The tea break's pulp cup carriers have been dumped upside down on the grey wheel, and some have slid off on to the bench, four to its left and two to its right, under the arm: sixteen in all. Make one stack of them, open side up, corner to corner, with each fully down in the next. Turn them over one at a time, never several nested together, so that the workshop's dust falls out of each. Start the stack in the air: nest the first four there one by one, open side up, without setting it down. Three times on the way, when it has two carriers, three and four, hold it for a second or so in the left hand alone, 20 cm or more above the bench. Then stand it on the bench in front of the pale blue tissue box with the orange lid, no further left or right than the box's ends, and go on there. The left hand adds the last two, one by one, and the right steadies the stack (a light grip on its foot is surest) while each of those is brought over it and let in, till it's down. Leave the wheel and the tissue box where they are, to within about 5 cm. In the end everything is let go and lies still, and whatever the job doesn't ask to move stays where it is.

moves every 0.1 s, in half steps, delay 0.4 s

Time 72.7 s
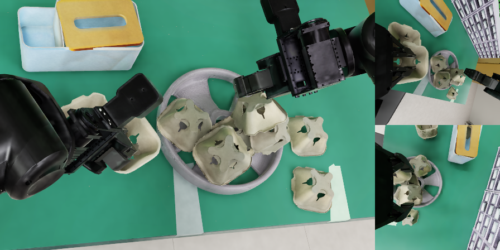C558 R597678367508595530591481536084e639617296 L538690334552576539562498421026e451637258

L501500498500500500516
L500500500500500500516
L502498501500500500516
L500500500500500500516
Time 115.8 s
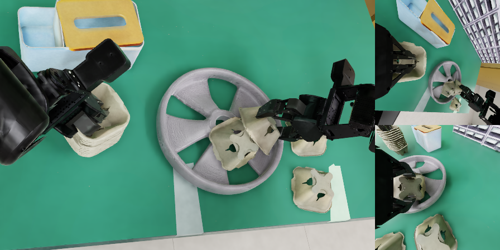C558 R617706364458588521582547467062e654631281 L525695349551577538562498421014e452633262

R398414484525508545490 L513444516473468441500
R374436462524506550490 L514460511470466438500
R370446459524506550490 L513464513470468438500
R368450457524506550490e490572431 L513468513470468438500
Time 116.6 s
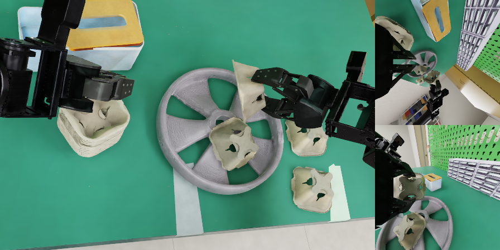C558 R591673363427552545548585479062e664638264 L533669352580546539560437451014e454640258

R395458471516504541490 L512478507470470441500
R440476483510502523490 L512480504474474449500
R477496490501500508490 L513482503477476454500
L504490501487486474500
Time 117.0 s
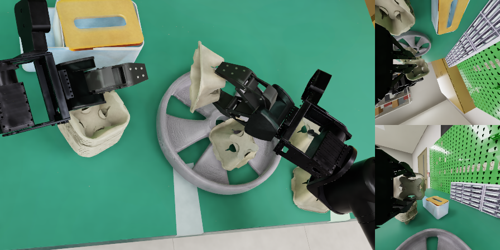C558 R565661357418515556514599494062e655653254 L536661354584519551533408479014e461652250

L501502496495496493500
L493498502
L496500502
L496500502
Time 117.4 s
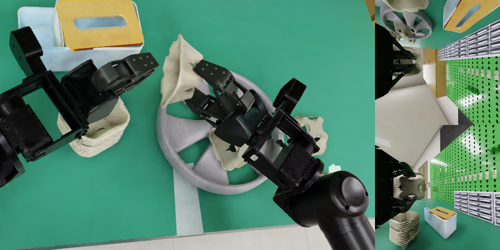C558 R555657354418500558500600500062e647659251 L539657355577500563502400499014e470661242

L496500502
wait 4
L533502500500502500500
L567502502
L580500499
L567494499500506500500
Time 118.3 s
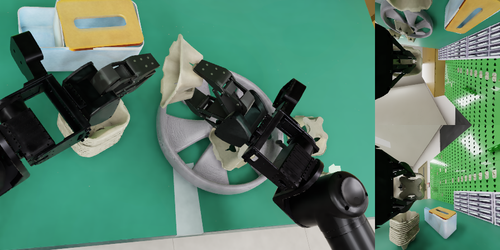C558 R555657354418500558499600500062e647659251 L539657355577500564500400500014e472662241

L536496500500504500529e499494514
L514496501503502500529e484490510
R500500500500500500524 L504500498502502501521
R500500500500500500524 L504498498502502501513
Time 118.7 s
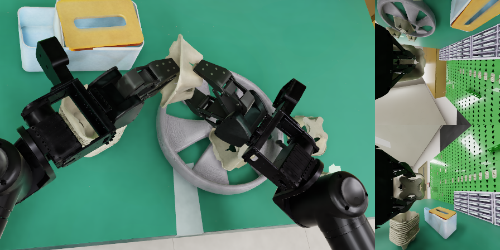C558 R555657354418500558499600500062e647659251 L550658356577500564500400500014e476664242

R530502498501498496519 L481502492505504509513
R560506499503498492506 L457506489509508517513
R585530498516496467500 L455516483519518538513
R589554494525494443500 L467524474528526555513
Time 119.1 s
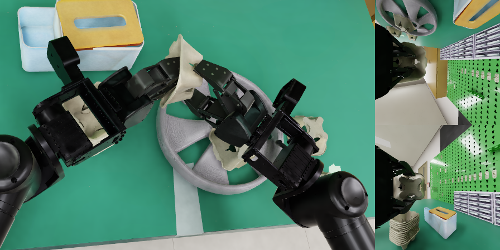C558 R555657354418500558499600500072e648659251 L552657356578500563500400500029e475662244

R586562494529492431500 L478526470535530563513
R575560488532488431500 L484526465535534566513
R568560488532488431500 L488526463533534564513
R565564488531488428500 L490524464535534566513
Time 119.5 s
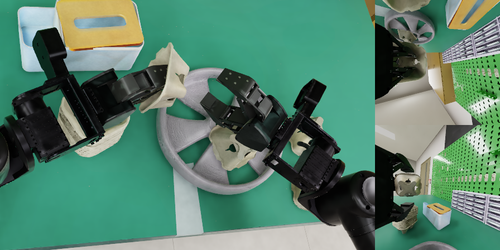C558 R566661353417508556515599508084e656653250 L546661352583511555520402490029e467658246

R561564487531488428500 L492526461535534566513
R561562487530490429500e527464491 L492524461535534566513
R558560485529490431500e521472489 L492526461533534564513
R556562483528488433500 L495528461532534563513
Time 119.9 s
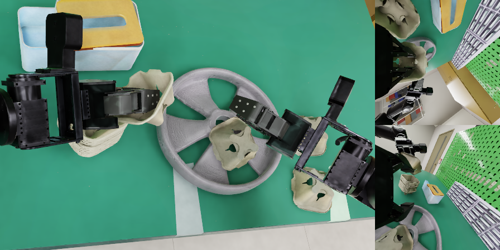C558 R582673352425536556559574532084e668642250 L541669345582539542556427460029e456647252

R551556484524490440500 L496524463527530557513
R544550483520492449500 L498520468524528550513
R521530486509494472500 L498510483515516527513
R505512491501496493500 L503502492504506508513
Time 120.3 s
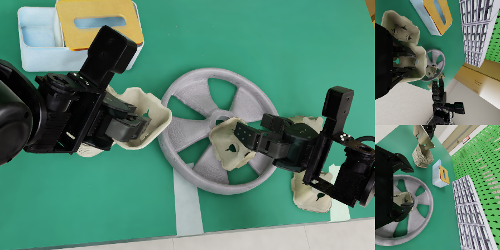C558 R595686351446556563583526549084e673634249 L539675338565566538568472432029e452639256

L498500499502500501513
L500500500500500500513
R504502501 L501500498500500500513
R504502501 L501502498500500500513
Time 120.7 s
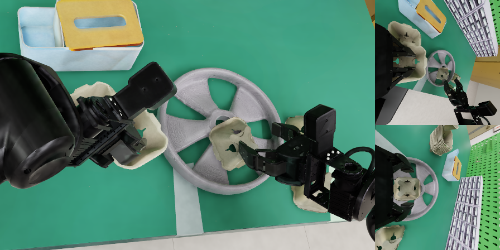C558 R602693349459562567584496554084e675631248 L538679333551576539561499421029e451634260

L501500498500502500513
L501500498500502500513
L500500500500500500513
L499498502500500500513
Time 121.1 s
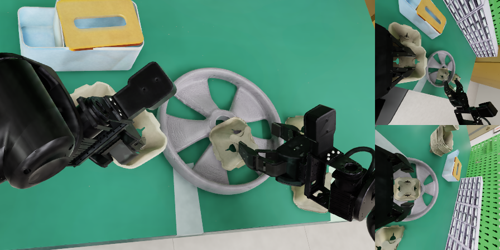C558 R602693349459562567584496555084e675631248 L538679333551576540561500421029e451634260

L500498500500500500513
L500500500500500500513
L500500500500500500513
L500500500500500500513
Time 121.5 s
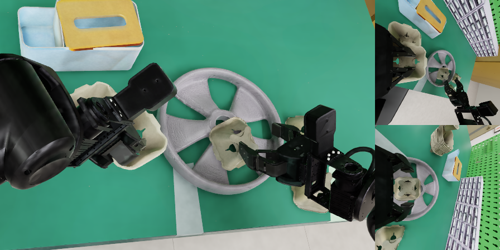C558 R602693349459562567584496555084e675631248 L538679333551576539561500421029e451634260

R499526504502502501500 L477502530498500499513
R498550509 L455502561498500499513
R495562503500500503500 L437514580500496500513
R493554505 L439522581498498499513
R496544505502500504500 L456550552497498500513
R495536503 L477566525499498502513
R499522502499502502463 L498566499497500500513
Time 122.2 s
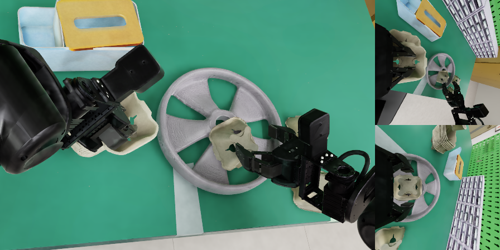C558 R602699350459561568584495554084e673635248 L533679341553576538560499420029e450632261

R497508498499502502463 L499554494497500500513
R497498500500500500472 L502530497498500499483
R497500500500500500486 L504514495498500499483
R497500500500500500486 L502506497500500500487
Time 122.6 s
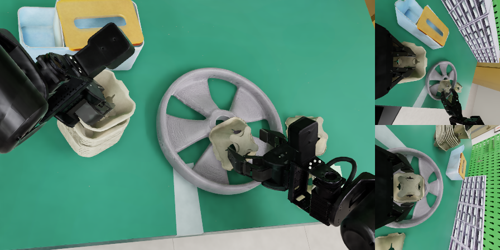C558 R602707351458559569584496554080e670640247 L525688351552576539561499421029e451631263

R497498500500500500486 L502504497
L502502497
R500500500 L500500500
L500500500
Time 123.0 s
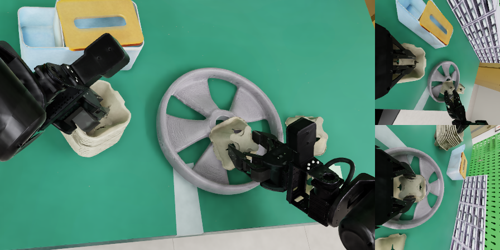C558 R602708351459560569584496554062e670640247 L525693350552576539561498421016e452632262

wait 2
R501478496 L500470500
R505454491 L500442500
R497422490497500508490 L505416509494490482500
R489406489492502517490 L511412511486482463500
R461402498483506540490 L510428516478474450500
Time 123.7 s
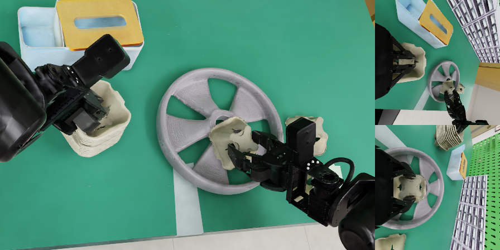C558 R602707351459560569584496554062e671639247 L525693350552576538561498421015e451632262

R438412505474508559490 L513450513473470443500
R426426510471508563490 L514464511470468441500
R428432517471510563490 L517468511469468440500
R427438519472510565490 L514472511469468440500e528562468
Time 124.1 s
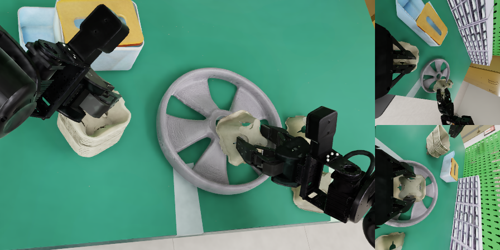C558 R599692349453558566585510552062e674634247 L528677350563569536565479427015e451631262

R425442517472510565490 L514474511470468438500e533566465
R425446515469510565490 L517474508468468437500
R425448515469510565490e429568503 L514478508467468438500
R426450516471510563490e422568499 L515478507469470440500
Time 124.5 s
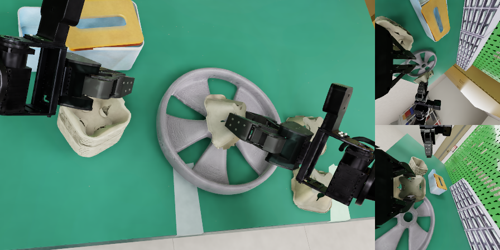C558 R583677350432545557571558540062e670640249 L532668352580546539561438450015e453639258

R426450513469508565490 L515480507469470442500
R436456513474508556490 L515482504474474449500
R443464511477508548490 L514484501477478454500
R466482504486504527490 L507494501487488474500
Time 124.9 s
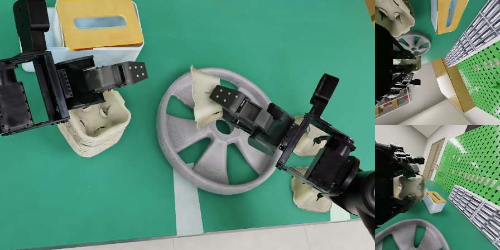C558 R567666352419522555537591519062e658652250 L536661354584518551533408479015e460651250

R487498500497500508490 L502500497496496492500
R503504502 L497498500
L498500499
hold
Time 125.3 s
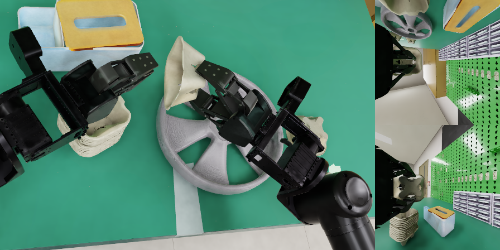C558 R555657354418501557501600501062e645661250 L539657355578500563502400499015e469661242

hold
hold
L533500500
L564502499
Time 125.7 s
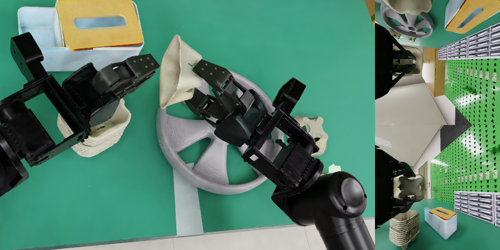C558 R554657354418500557500600500062e644662249 L539657355577499564499400500015e471662241

L575500495
L562502495498504499500
L532502498498502499529e501496508
L513500500500502500529e487492507
R500500500500500500524 L501500498502502501520
R500498500500500500524 L501500498500500500513
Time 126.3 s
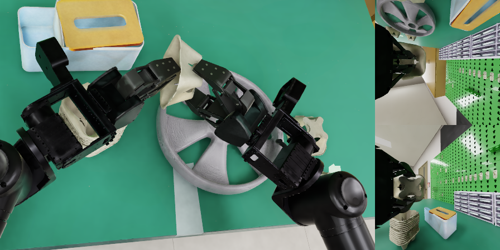C558 R554657354418500557500600500062e644662250 L549657355577499564500400500015e475663242

R530502501500500497519 L478504495504504508513
R562504503499500494506 L456508491509508517513
R601524511501500476500 L454516484520518539513
R619544514505498458500 L467522474528526555513
